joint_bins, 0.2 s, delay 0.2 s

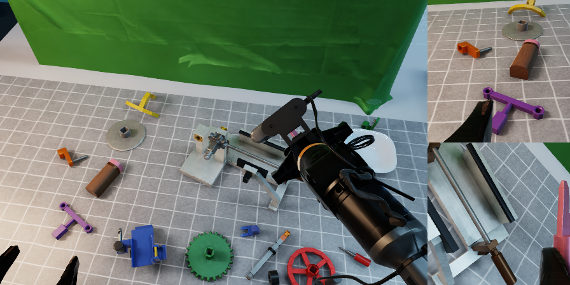R joints 29 98 -83 -28 43 3, 441 -119 193, 72 0 -70, 50 -70 51, 13. L joints 3 -1 1 -2 21 5, 179 302 122, 96 3 -29, 1 -100 -9, 100. Camera 93 -7 661, 57 9 -82, 16 -99 0

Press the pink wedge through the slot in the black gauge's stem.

134 131 154 100 112 144 0 128 128 128 128 128 128 255
